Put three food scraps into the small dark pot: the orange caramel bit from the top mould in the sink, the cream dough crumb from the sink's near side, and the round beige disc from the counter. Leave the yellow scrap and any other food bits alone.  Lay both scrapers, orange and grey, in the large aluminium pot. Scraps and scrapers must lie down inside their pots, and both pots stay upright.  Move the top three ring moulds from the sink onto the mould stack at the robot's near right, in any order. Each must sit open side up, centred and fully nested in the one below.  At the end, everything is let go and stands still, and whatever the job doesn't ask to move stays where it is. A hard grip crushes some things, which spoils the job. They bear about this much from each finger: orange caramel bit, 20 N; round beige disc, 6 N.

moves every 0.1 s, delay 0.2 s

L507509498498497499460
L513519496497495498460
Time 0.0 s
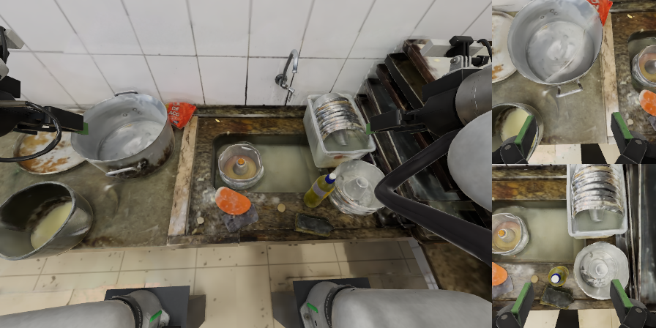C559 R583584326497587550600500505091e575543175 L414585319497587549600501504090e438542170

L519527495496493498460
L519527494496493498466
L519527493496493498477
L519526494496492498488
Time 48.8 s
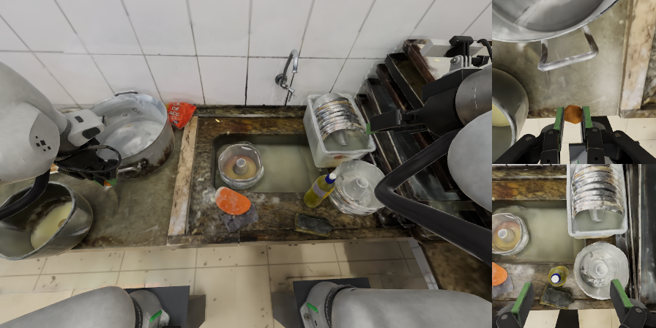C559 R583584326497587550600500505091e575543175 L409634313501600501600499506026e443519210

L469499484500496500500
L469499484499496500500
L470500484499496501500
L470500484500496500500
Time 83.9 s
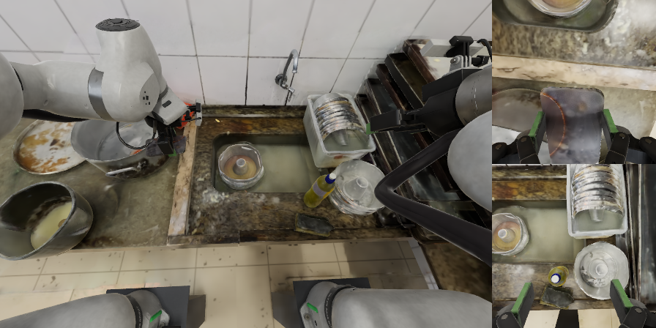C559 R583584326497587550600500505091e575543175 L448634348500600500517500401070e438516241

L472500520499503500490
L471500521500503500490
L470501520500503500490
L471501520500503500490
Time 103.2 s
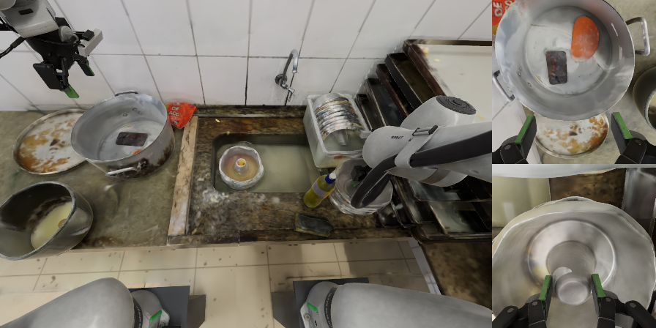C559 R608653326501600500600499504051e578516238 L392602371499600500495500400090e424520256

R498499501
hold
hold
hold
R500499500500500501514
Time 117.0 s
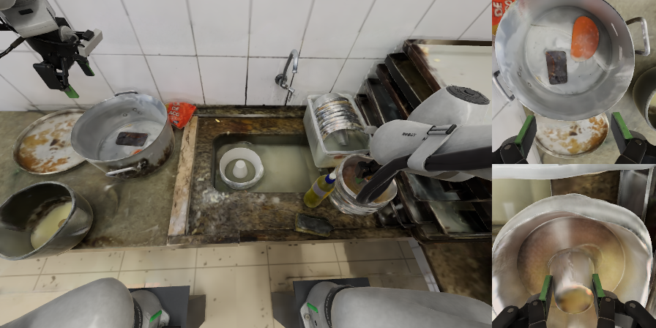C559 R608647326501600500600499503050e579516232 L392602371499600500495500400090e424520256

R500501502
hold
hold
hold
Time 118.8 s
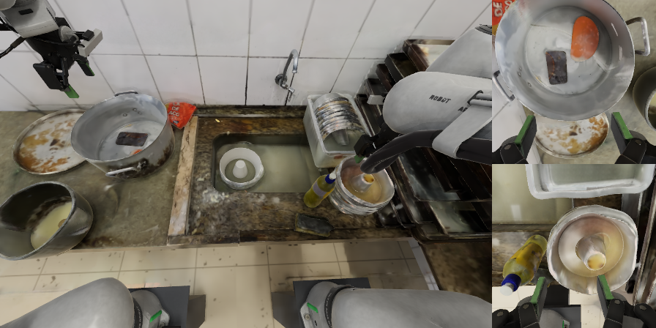C559 R596622331500600501600500504064e577518218 L392602371499600500495500400090e424520256

R501502501
hold
hold
hold
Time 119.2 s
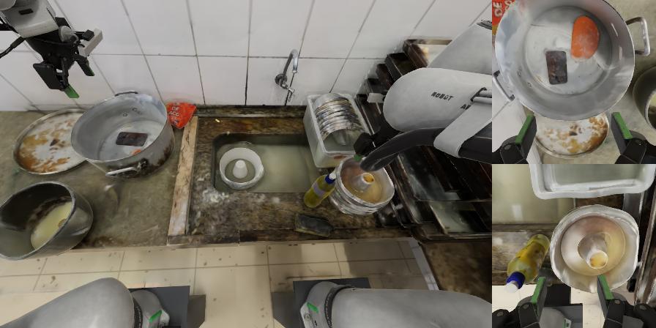C559 R596622330499600501600501504064e576518218 L392602371499600500495500400090e424520256

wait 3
R491505503
R480511507
R471516510
R470516510
R471515510
R470515510
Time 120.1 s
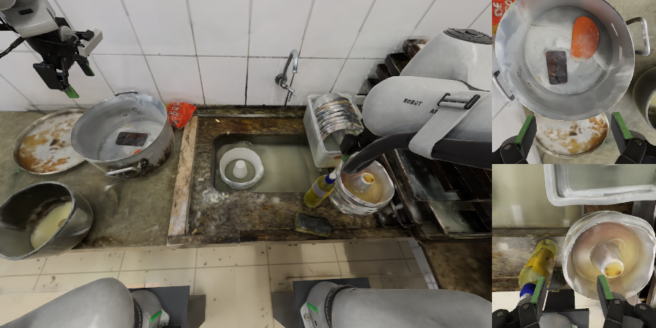C559 R588626333500600501600500504064e576517222 L392602371499600500495500400090e424520256

R471516510
R471515510
R471515510
R470515511
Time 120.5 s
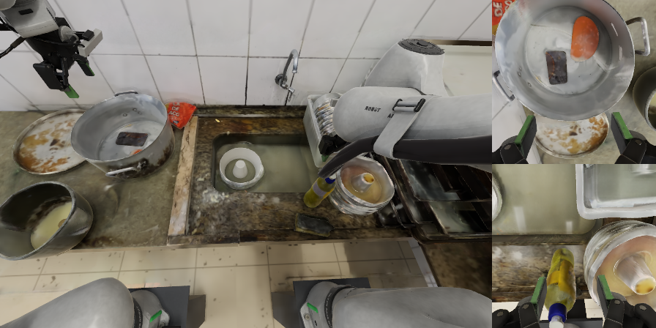C559 R576633337500600501600500504064e575516229 L392602371499600500495500400090e424520256

R470515511
R470515511
R471514510
R471515510
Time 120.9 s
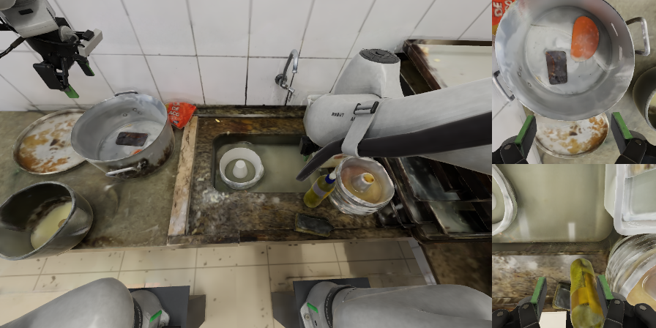C559 R563640342500600501600500504064e573516238 L392602371499600500495500400090e424520256

R471515511499500500500
R470515511
R471515511
R471514510
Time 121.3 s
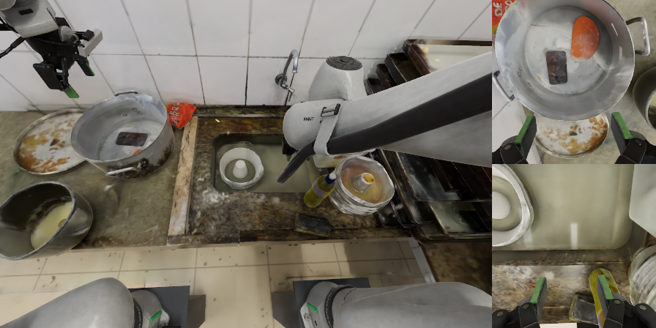C559 R551646346500600500600500504064e570516248 L392602371499600500495500400090e424520256

R471515510
R471515511
R471515511
R472515511
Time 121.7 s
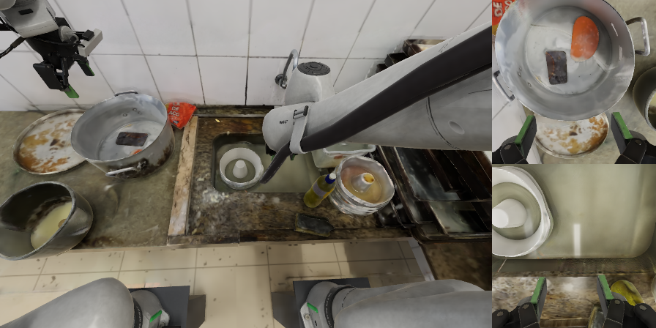C559 R539653350500600500600500504064e566519258 L392602371499600500495500400090e424520256

R471514511
R472515511
R471515511
R472515511
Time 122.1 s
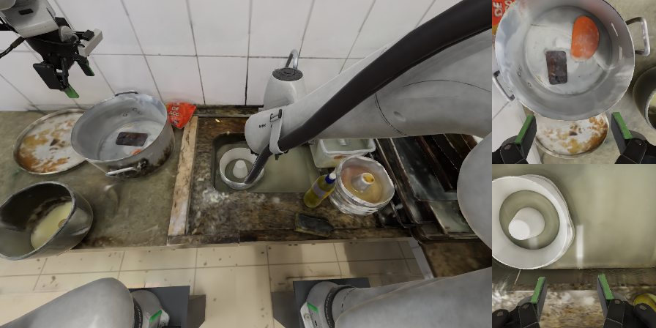C559 R527659354500600500600500504064e562523267 L392602371499600500495500400090e424520256

R472516511
R472516511
R474518510
R478518509
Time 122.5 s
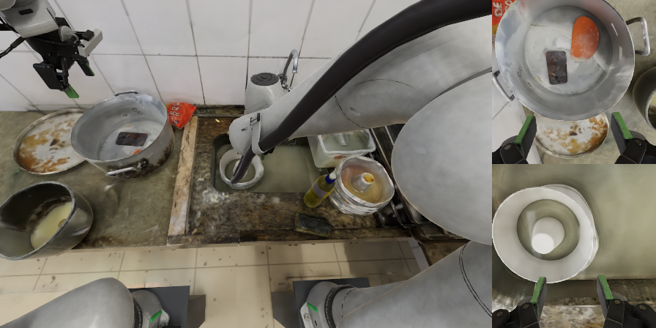C559 R515666358500600500600500504064e557528276 L392602371499600500495500400090e424520256

R487513507
R492512505
R494511504
R494513503
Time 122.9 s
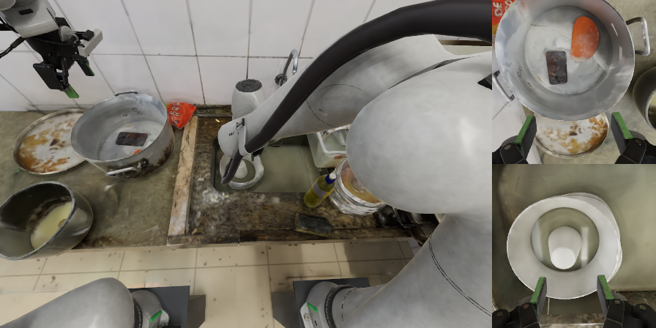C559 R507673361500600500600500504064e552533283 L392602371499600500495500400090e424520256

R495511504
R497506503
R498505502
R499505501
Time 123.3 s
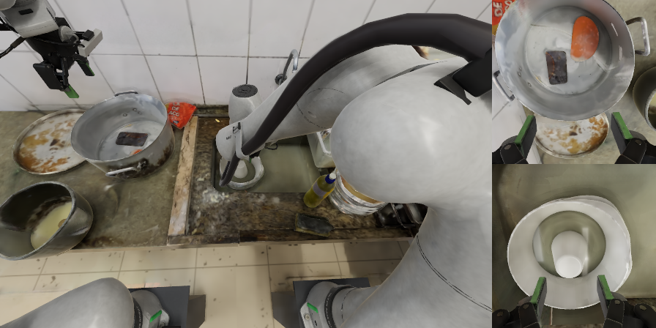C559 R505678362500600500600500504064e551536286 L392602371499600500495500400090e424520256

R500507502
R500507502
R500506502
R500503501
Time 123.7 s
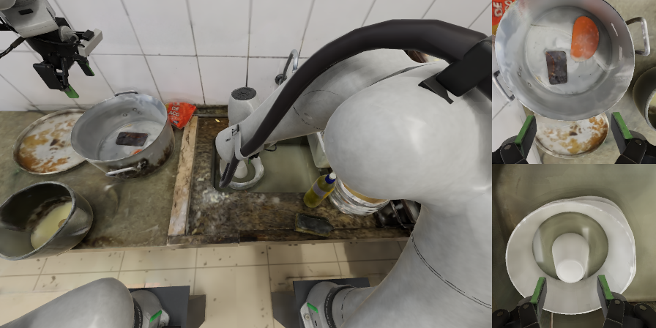C559 R505681362500600500600500504064e550538287 L392602371499600500495500400090e424520256

hold
hold
hold
hold
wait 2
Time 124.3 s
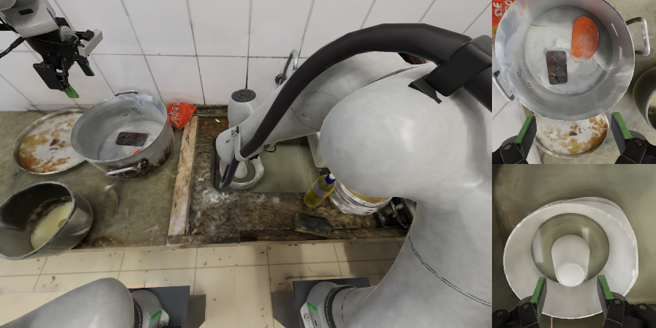C559 R505682362500600500600500504064e549538288 L392602371499600500495500400090e424520256

R500507501
R499514501
R498514502
R499510502
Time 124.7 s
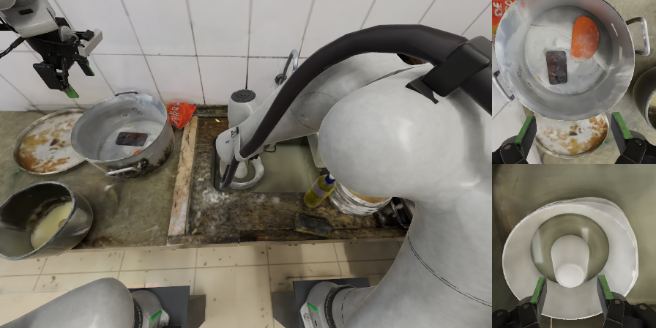C559 R505683362500600500600500504064e549539288 L392602371499600500495500400090e424520256

R500506501
R500508500
R499510501
R499506501
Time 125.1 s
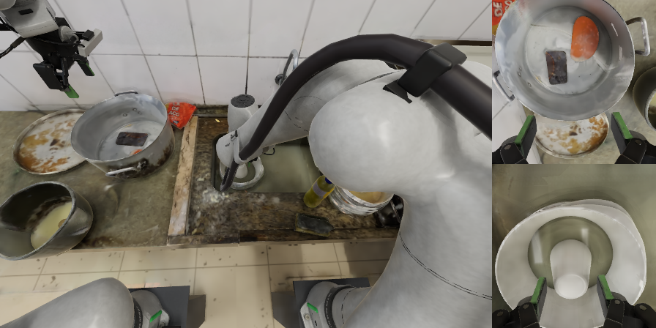C559 R505688362500600500600500504064e548542291 L392602371499600500495500400090e424520256

R500505501
R500506500
R500507500
R499504501500500500460
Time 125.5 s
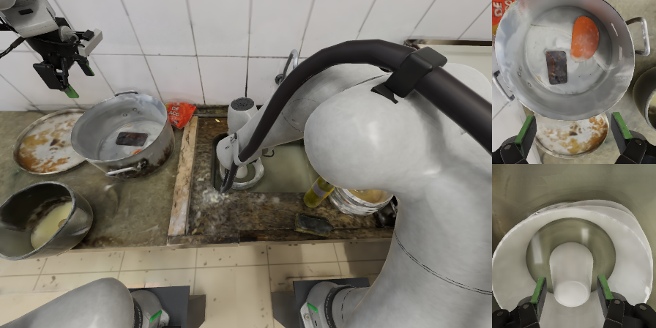C559 R505690362500600500600500504064e547543292 L392602371499600500495500400090e424520256

R499501501500500499460
R500500501500500499460
R500501500500500500470
R500501500500500500470
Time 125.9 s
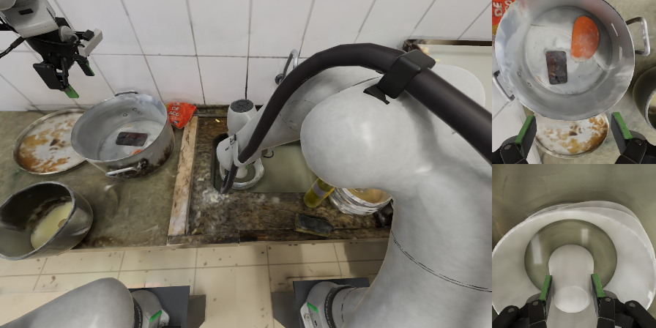C559 R504692363501600500600499504050e547544293 L392602371499600500495500400090e424520256

R500501500500500500470
R500488500
R500476500
R501456499
